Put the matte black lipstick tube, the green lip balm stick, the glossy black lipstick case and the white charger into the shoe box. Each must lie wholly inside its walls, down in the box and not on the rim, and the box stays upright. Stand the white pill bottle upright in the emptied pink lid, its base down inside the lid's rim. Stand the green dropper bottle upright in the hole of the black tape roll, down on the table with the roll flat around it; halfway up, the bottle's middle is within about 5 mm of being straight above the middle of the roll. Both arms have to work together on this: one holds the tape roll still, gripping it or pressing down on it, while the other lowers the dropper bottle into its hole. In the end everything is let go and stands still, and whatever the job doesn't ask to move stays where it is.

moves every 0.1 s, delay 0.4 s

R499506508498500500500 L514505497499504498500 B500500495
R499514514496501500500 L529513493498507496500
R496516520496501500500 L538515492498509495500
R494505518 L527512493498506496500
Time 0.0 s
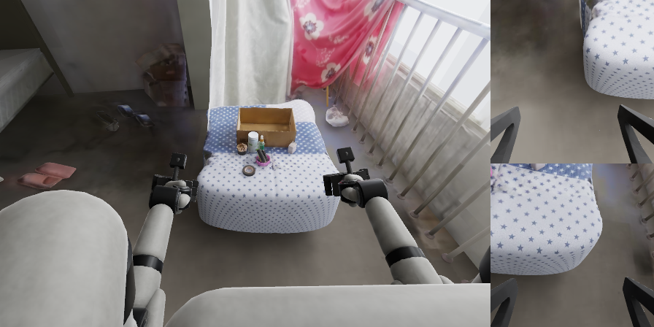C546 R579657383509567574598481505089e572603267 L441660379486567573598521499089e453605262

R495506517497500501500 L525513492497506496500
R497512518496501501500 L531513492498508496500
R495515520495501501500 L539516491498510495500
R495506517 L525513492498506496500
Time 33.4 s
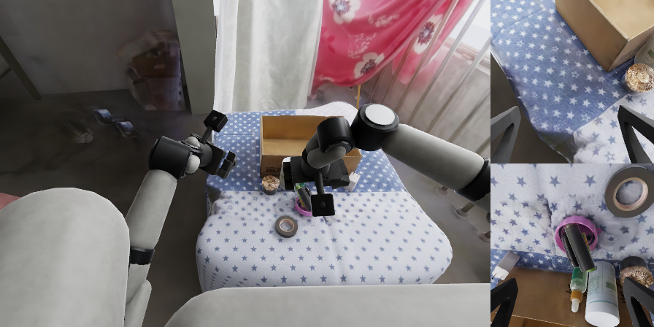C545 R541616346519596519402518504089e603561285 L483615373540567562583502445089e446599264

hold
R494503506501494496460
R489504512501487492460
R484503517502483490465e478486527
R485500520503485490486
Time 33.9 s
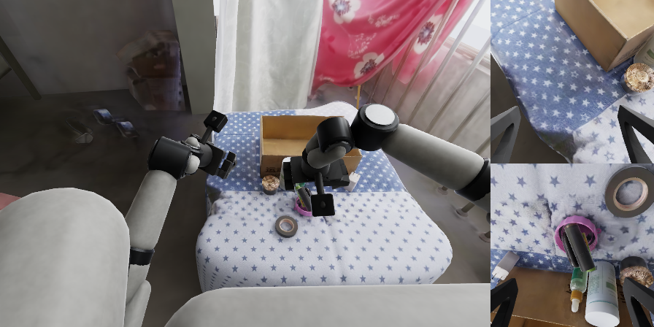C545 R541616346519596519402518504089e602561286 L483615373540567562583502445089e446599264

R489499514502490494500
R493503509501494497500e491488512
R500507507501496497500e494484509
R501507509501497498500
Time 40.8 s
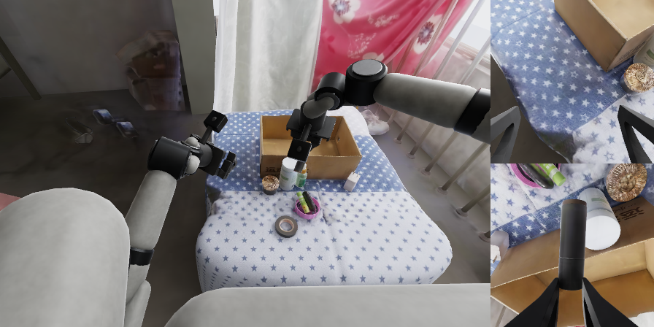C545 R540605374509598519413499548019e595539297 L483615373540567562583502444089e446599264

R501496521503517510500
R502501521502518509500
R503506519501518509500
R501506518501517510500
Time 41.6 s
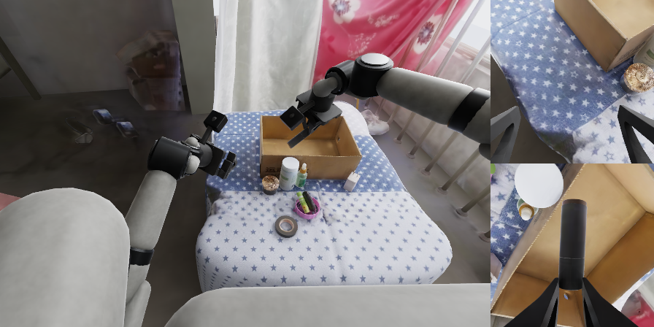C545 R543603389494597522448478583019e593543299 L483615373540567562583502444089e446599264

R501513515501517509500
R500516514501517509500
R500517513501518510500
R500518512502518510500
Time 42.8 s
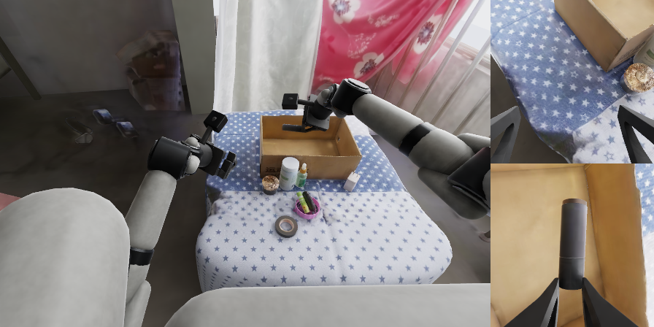C545 R546617407479589540528466590019e581561303 L483615373540567562583502444089e446599264

R498524510502518509500e473518502
R496528504500511506500
R496526500499504503500
R498518501
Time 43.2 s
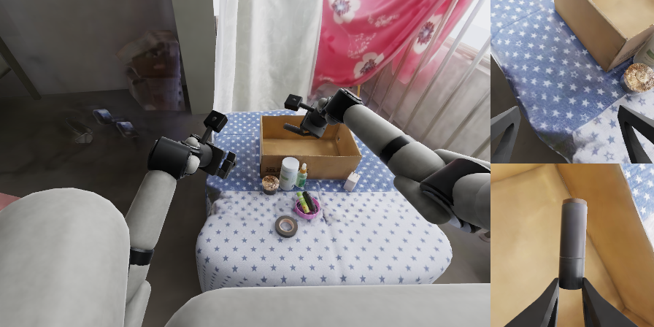C545 R547624413478585548554469579019e574567303 L483615373540567562583502444089e446599264

R499512502501501500500
R499509502
R499508502
R500508502501501500500
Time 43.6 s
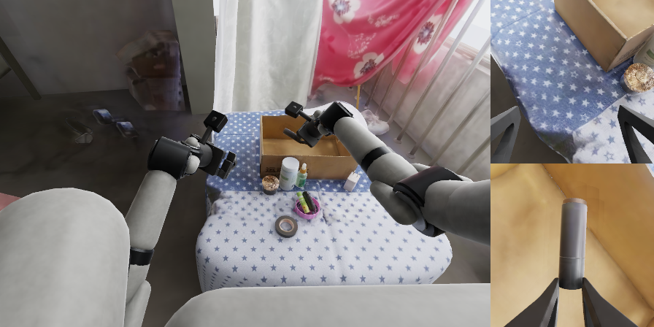C545 R547634413478584550564473573019e567570304 L483615373540567562583502444089e446599264

R500506502
R499505502
R500506502500501500500
R500504502
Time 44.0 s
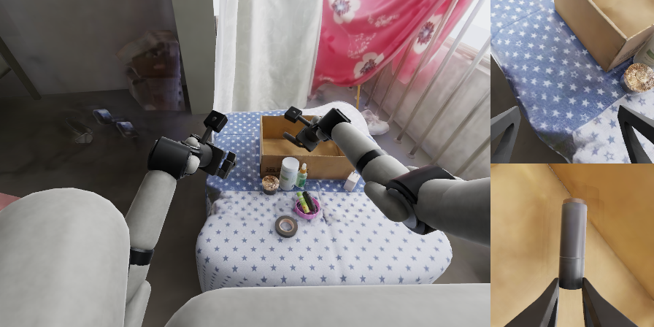C545 R547638413478584550565474572019e564570305 L483615373540567562583502444089e446599264

hold
R499495504
R500495504
R501496503
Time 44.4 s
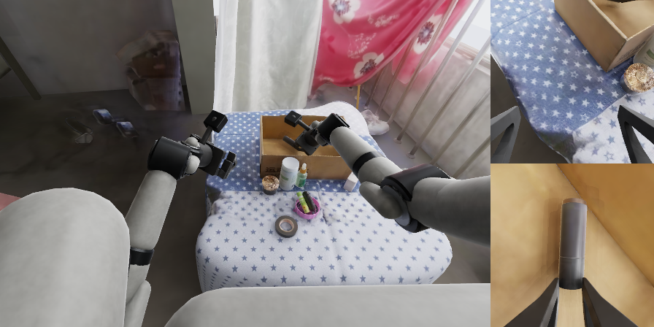C545 R547643412478584549566475571019e562570305 L483615373540567562583502444089e446599264

R501497502
R501498502
hold
R501502499
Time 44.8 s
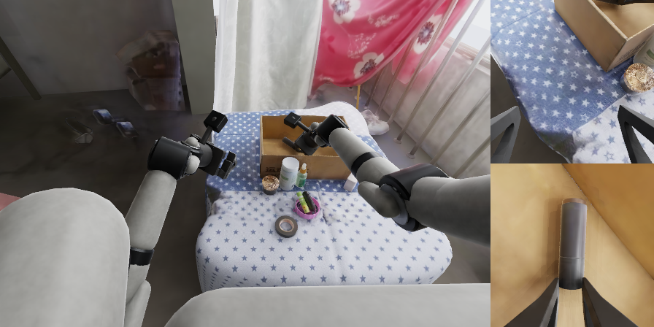C545 R546642413478584550566475571019e562570306 L483615373540567562583502444089e446599264

R500502499
R501503499
R500502499
R500502499
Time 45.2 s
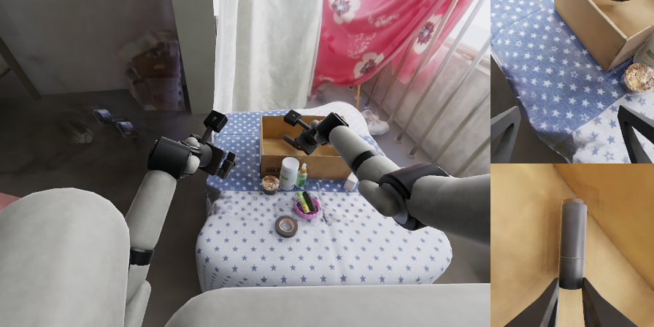C545 R546641414478583551566474571019e562570306 L483615373540567562583502444089e446599264

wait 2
R499502500
R499502500500500500518
R500502499500500500518
R499501500500500500512
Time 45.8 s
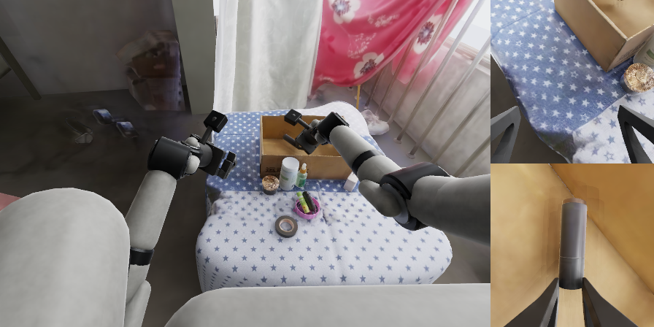C545 R547640414478583551566473571019e562570306 L483615373540567562583502444089e446599264

hold
hold
R499502499
R499489500
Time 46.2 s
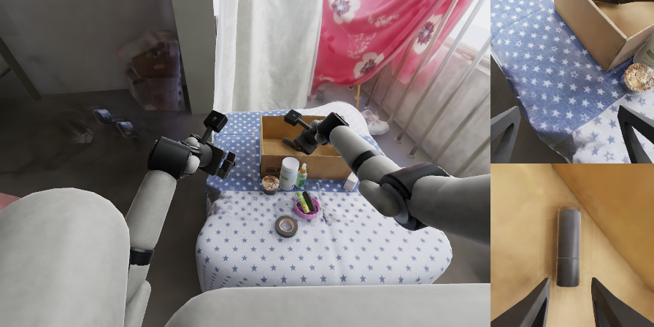C545 R546640414478583552565473571036e562570306 L483615373540567562583502444089e446599264

R500476500
R502461500498501504500
R504455498496502506500
R506451493496502507500
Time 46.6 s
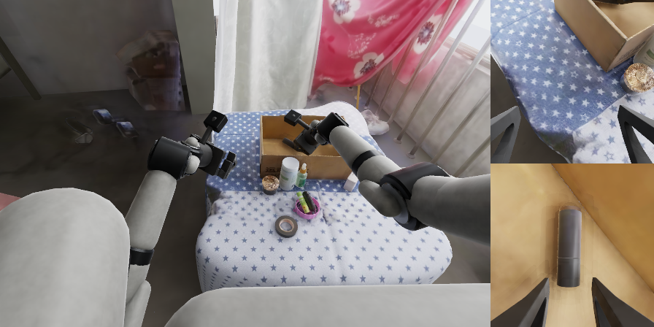C545 R546639414479583551566473571036e564570305 L483615373540567562583502444089e446599264

R502447489496501509500
R504465476496501508500
R507483467496502507500
R506496464495501506500
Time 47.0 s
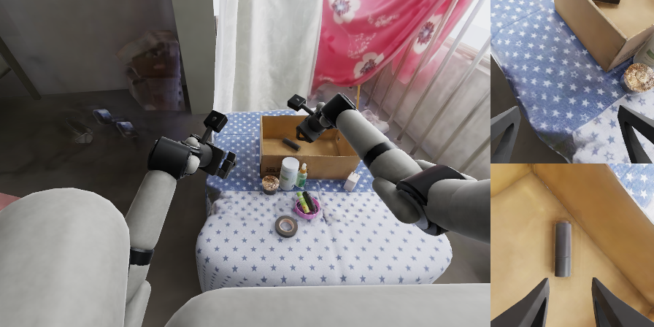C545 R546622413474583549569481570036e571570303 L483615373540567562583502444089e446599264

R508510460493502506500
R508507460495502505500e518524473
R505504462497501505500
R505509461496501506500
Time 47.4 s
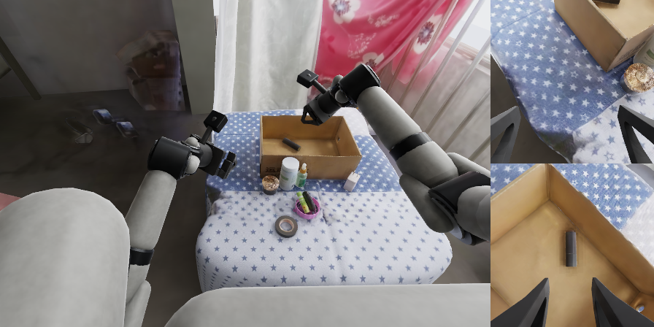C545 R546608403466582546571490570036e580571298 L483615373540567562583502444089e446599264

R506510459495501506500
R505509460495501505500
R503513461495501505500
R503517462495501506500
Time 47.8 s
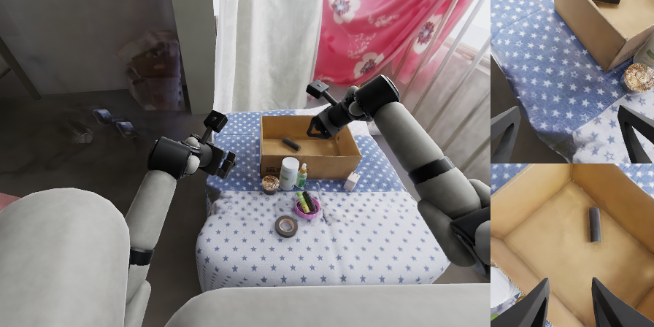C545 R548608389461581544573498568036e587579289 L483615373540567562583502444089e446599264

R503520461495501507500
R501515473496500505500
R500518475496500504500
R500521472496501505500
